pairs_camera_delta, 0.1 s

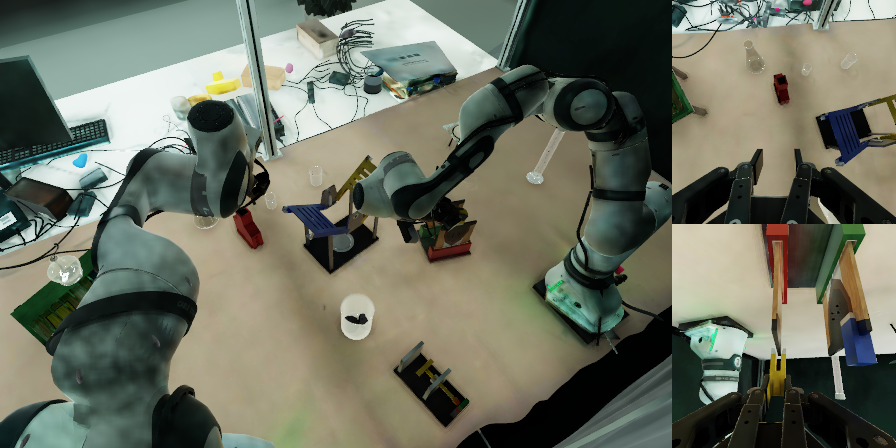R 358 -28 1202, 86 13 50, -23 -77 59, 18. L -213 -49 968, -5 35 94, 91 -37 19, 40. Camera 1154, 0 -60 -80

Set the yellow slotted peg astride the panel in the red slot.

R: position x=-1 y=+9 z=+10 rotation rx=+0.0 ry=-0.9 rz=+0.7 grip=-18 | L: position x=+0 y=+0 z=+0 rotation rx=-0.1 ry=+0.0 rz=+0.1 grip=-1
